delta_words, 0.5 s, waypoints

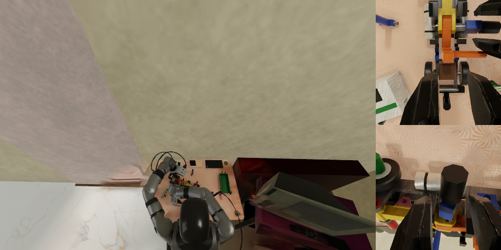R -14 1086 319, 30 91 29, -90 17 40, 30. L -43 1002 381, 32 94 -15, -41 0 -91, 23. Camera 1145, 2 77 64, 100 -2 0

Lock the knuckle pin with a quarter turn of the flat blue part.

R away 1 tipaway 0 close 14 L open 1
